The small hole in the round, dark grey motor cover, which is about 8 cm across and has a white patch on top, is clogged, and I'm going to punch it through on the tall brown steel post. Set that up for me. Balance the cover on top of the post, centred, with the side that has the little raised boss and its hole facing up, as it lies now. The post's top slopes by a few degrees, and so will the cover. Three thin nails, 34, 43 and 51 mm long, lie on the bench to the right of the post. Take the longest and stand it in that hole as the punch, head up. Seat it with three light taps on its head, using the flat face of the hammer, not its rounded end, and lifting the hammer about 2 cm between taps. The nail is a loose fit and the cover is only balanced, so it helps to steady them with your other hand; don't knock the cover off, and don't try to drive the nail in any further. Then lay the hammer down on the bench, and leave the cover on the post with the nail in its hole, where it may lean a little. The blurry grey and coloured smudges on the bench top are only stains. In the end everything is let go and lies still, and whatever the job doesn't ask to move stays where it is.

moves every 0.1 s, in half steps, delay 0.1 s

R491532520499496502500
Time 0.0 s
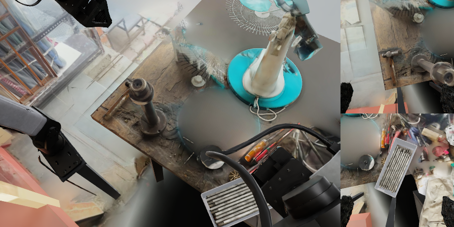C563 R548602267532589532568501426094 L457601367536588530567498426094

R481566542497492501500
R471606568497486501500
R471614585500486496500
R478614591503488490500
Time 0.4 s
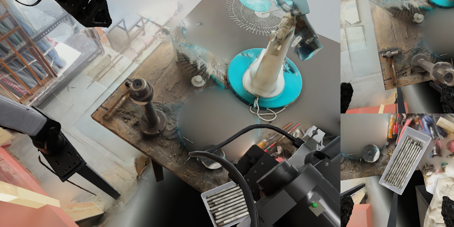C563 R542617273523593529574503433094 L457601367536588530567498426094

R486612598506490490500
R492616596507492488500
R496624597509492489500
R496638592505490491500
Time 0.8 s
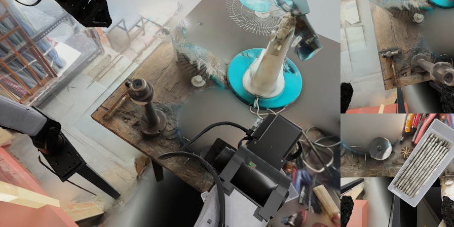C563 R534640286519594528581501441094 L457601367536588530567498426094

R498642589507490492500
R501636583508488491500
R502634577509488492500
R505614569511490492500
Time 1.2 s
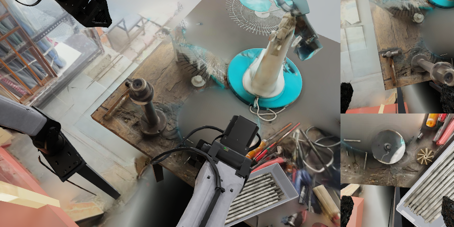C563 R530666295514596525586500449094 L457601367536588530567498426094

R506600563511490492500
R506570554512492491500
R504552546511492492500
R503526531510494494500
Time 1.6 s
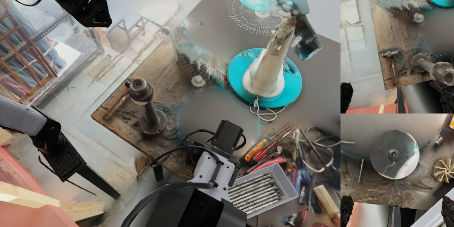C563 R530684302514595527588500453094 L457601367536588530567498426094

R503512523507496495500
R500506512
R497506505
R495508502
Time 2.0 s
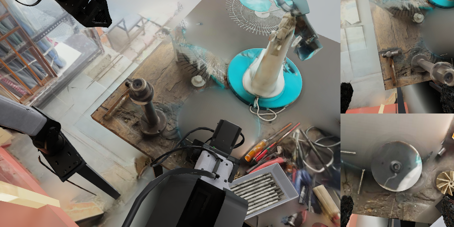C563 R531685304516594530588500453094 L457601367536588530567498426094

R494510499
R492510498
R492510498
R492510498
R494510499
R494510499
R494508499
R494508499
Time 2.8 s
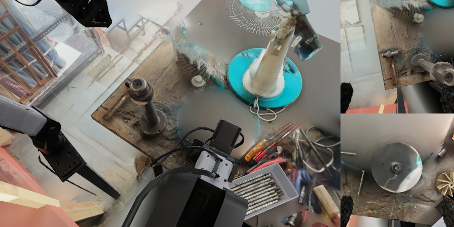C563 R531685305516594531589500454094 L457601367536588530567498426094

R494508499
R494508499
R494508499
R495508497
R497506498
R499504497
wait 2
R507520508
R513540519
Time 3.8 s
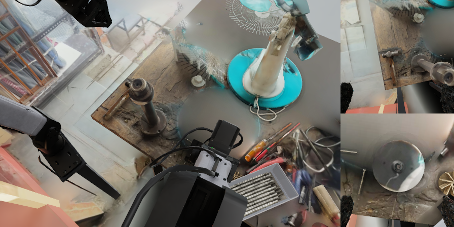C563 R530686304516594530589500454094 L457601367536588530567498426094

R518552526
R523546536
R529530546509500496500
R531520552512500495500
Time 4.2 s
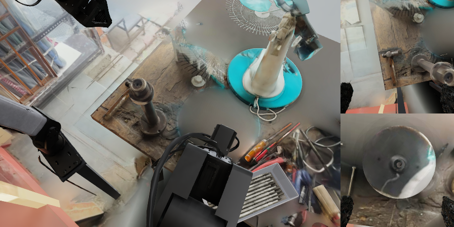C563 R530698305513596525589499455094 L457601367536588530567498426094

R529520546512500495500
R527524543509500496500
R523524536508502498500
R523522536508502498500
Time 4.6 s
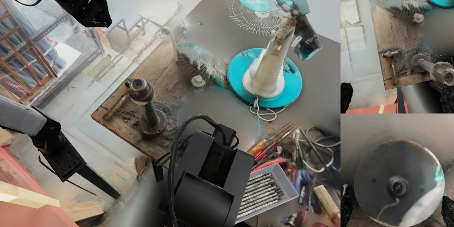C563 R532703308514595526589499455094 L457601367536588530567498426094

R520508530508502498500
R519498527508502498500
R517490523508502498476
R515490522506502497476
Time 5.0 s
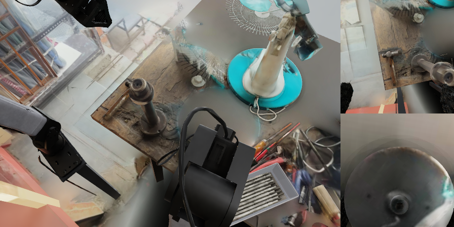C563 R533706309515595527589499455088 L457601367536588530567498426094

R514490520505502498488
R514490520505502498488
R514490520505502498488
R514452515505496498490
R515412511506490497490
R510356506507482495490
R509304508513476493490
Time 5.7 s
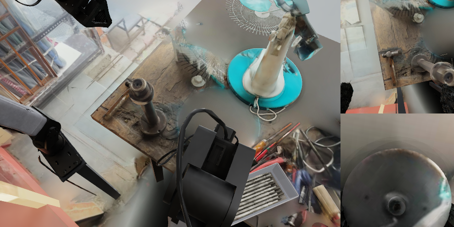C563 R532703308514596525591498458083 L457601367536588530567498426094

R499280511516472493490
R481286505512470495490
R453302506506468497490
R432312503503466499490
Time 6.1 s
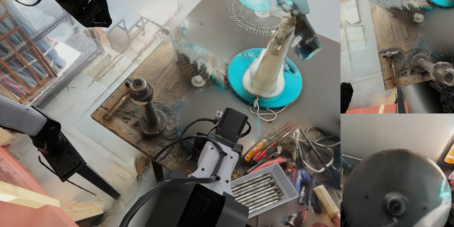C563 R533674309516593533595495469083 L457601367536588530567498426094

R401320509503464499490
R386324514504464500490
R374336516507468499490
R369344516508472498490
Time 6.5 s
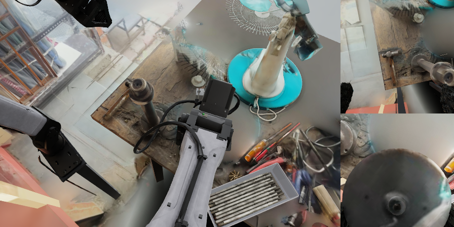C563 R518651313509593535599494489083 L457601367536588530567498426094

R367360517509478496490
R370368519509484496490
R390382516509492496490
R410396518509496496490
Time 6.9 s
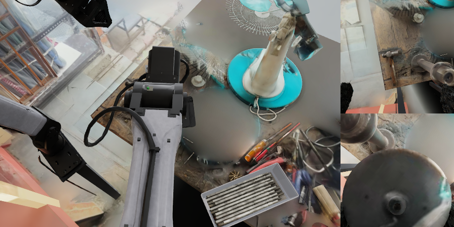C563 R490632318502592539599493511083 L457601367536588530567498426094

R439424514506502497490
R457442510504504497490
R484452505505508498490
R500454504508510498490
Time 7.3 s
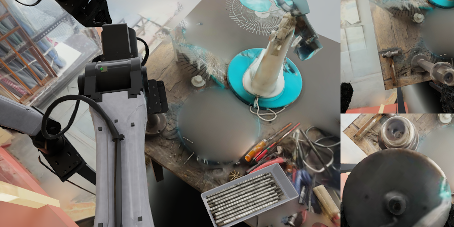C563 R479627320501593537598492516083 L457601367536588530567498426094

R509456505510510499490
R510456506512508500490
R507456508512506500490
R506458510513506501490
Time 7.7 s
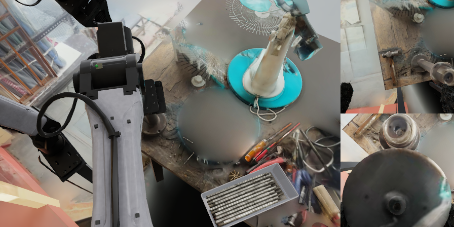C563 R480627319503593536599492515083 L457601367536588530567498426094

R506456510513506501490
R506456510513506501490
R506456510513506501490
R508456511513506501490
R506456510513506501490
R506456510513506501490
R506456510513506501490
R506456510513506501490
R508456511513506501490
R506462510512506500490
R506472506509504500490
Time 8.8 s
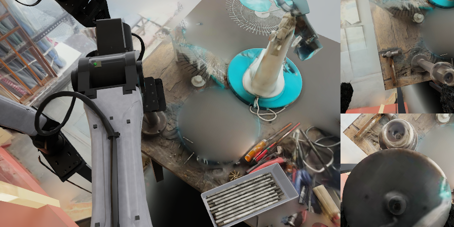C563 R480624321503592539599491513083 L457601367536588530567498426094

R506480501507504499490
R503482502507504499490
R503482502507504499490
R503482502506502501490
R503482502506502501490
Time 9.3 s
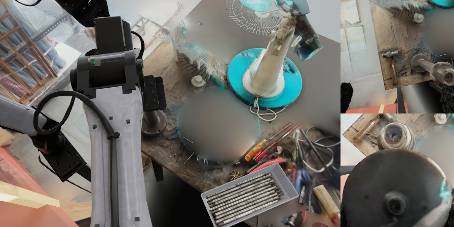C563 R480624321504592539599491513083 L457601367536588530567498426094

R502482501506502501490
R502482501506502501490
R502482501506502501490
R501486523506502501490
R498490545506502501490
R495496566506502501490
R494510577
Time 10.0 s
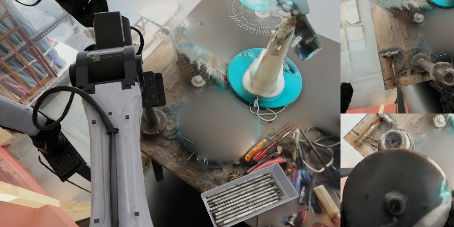C563 R479623324503592540599491512083 L457601367536588530567498426094

R495516570
R496514564
R498508549509502500490
R500504541511502501490
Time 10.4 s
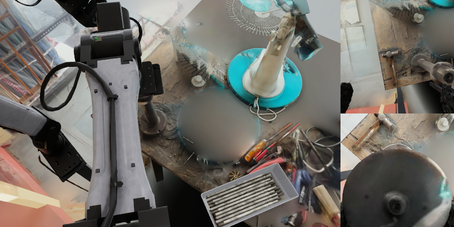C563 R478628332504593536599491513083 L457601367536588530567498426094

R502502533511502501490
R501506531511502501490
R501512526511502501490
R502520524509502500490
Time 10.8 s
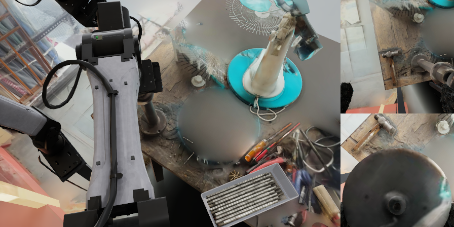C563 R478628334504592538599491513083 L457601367536588530567498426094

R504522518506502501490
R503514515
R503508515506502501490
R503506515506502501490
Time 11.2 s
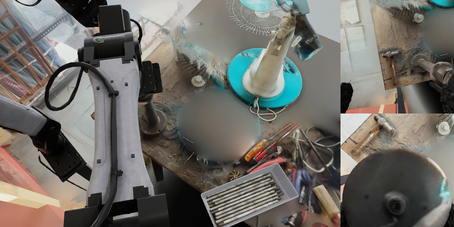C563 R478630335504592539599491513083 L457601367536588530567498426094

R504506514
R504506514
R504506514
R504506514
R504506514
R504506514
R503508511
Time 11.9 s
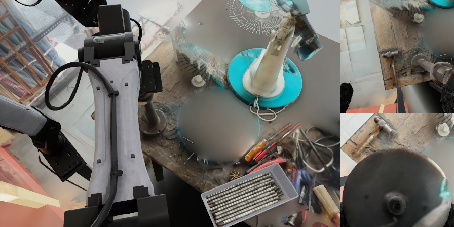C563 R478630335503592540599491512083 L457601367536588530567498426094

R501506507
R500504504
hold
hold
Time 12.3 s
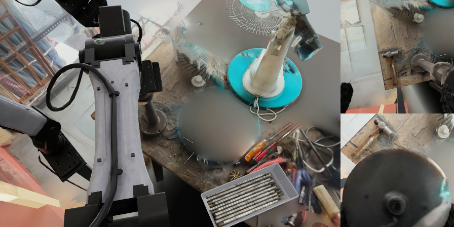C563 R478631336503591541599491512083 L457601367536588530567498426094

hold
hold
R502506501
R502508501
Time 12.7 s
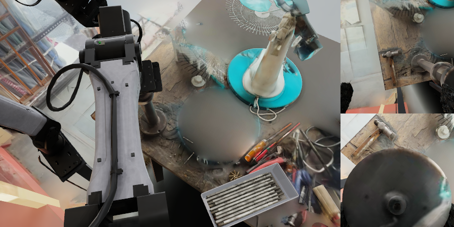C563 R478631336503591541599491512083 L457601367536588530567498426094

R501508503498500499490
R501508503
R501506503
R501504503498500499490
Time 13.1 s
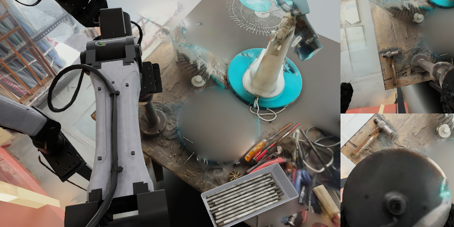C563 R478632336503591540599491512083 L457601367536588530567498426094

R501504503498500499514
R502504501498500499512
R502502501498500499509
R501504494
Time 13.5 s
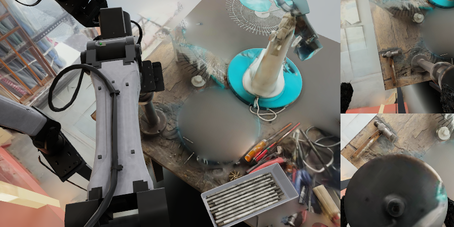C563 R477632338503591542599491512094 L457601367536588530567498426094

R503506490492500498500
R502508488492500498500
R504508489492500498500
R501508489492500498500
R508492461492500498500
R512478433492500498500
R522466400492500498500 L492530502495498504470
R532456374492500498500 L484560507492496507470
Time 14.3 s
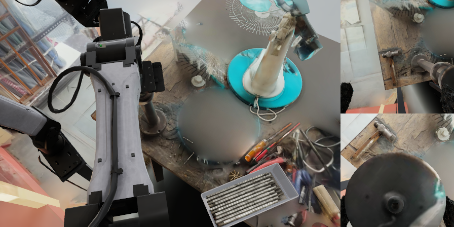C563 R478631336503590543599491512094 L457601367536588530567498426086

R567494377486516501460 L478606511486494513485
R600544389476532505460 L472626517488490514500
R621604412468544507460 L478634519489490515500
R617634435468548512474 L485634526494490515500
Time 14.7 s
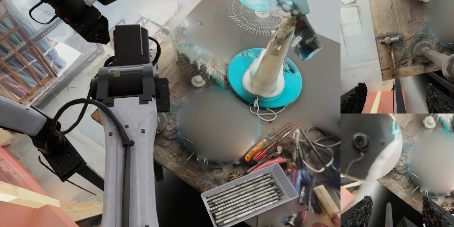C563 R490629322507590543600492500049 L454621367526595519570495429064

R594642456476548514485 L497634533494490515500
R576646474482550515500 L507642536493488517500
R554664485482550515500 L513650537490486517500
R541676489482550515500 L517650535490484517500
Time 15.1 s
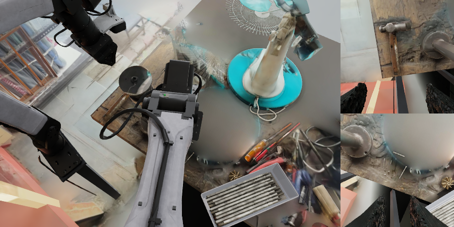C563 R507651315514595528596494473029 L452645368516598511573496432064

R532672488484550516500 L519642531491486516500
R529664489488552514500 L521634528493486517500
R526642490490548513500 L517616523494488515500
R521626487490542510500 L514602520495490513500
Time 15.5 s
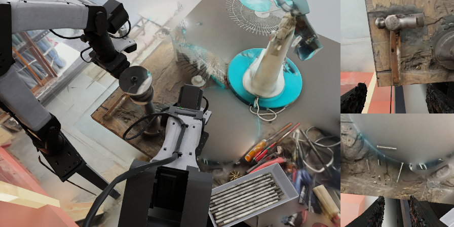C563 R513678314514598517587496451029 L455669372506600502578497437064

R515596486491534508500 L509578512496490511500
R511578481491526508500 L505562507497492510500
R505550475489518508500 L501536503498494508500
R501534470489510508500 L498518499499496506500
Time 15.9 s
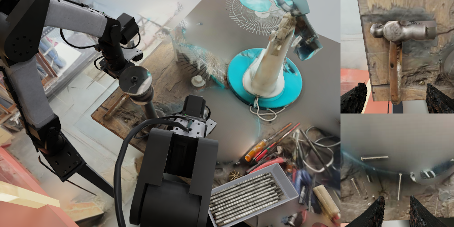C563 R517692316515598515577499436029 L458682375502600500580498440064

R495524468487506507500 L495508497499498506500
R492522466485504506500 L494506494499498506500
R490522460483502506500 L493506492499500506500
R490524460483502506500 L493506492496500507500
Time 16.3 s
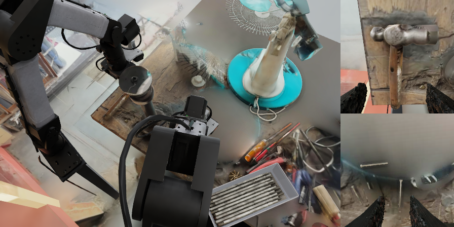C563 R517692317515597517576500435029 L458682375502600501581499441064

R490524457483500506500 L492506491496500507500
R490524457483500506500 L490506490496500507500
R490524457482500508500 L490506490496500507500
R490524457480500507500 L490506490496500507500
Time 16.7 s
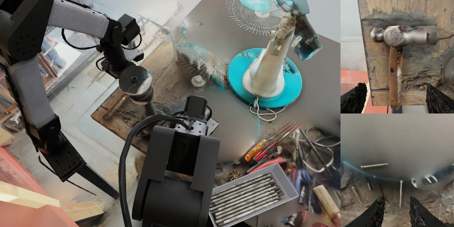C563 R518692318515597518576500434029 L458682376503600501581499441064

R490524457480500507500 L490506490496500507500
R490524457480500507500 L490506490496500507500
R490524457480500507500 L492506489496500507500
R490524457480500507500 L492504489496500507500
R490520460483500506500 L494502490495500504500
